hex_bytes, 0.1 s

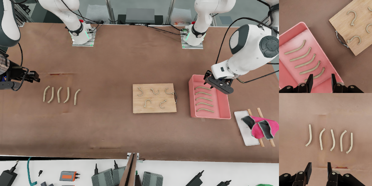R -576 609 278, -3 100 9, -100 -2 -7, 35. L 416 662 275, -2 100 4, -80 -4 59, 41. Camera 932, 0 95 32, 100 0 0

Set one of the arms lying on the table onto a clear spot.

8027F98BB8008087E69A383D8558998047FD8E6892
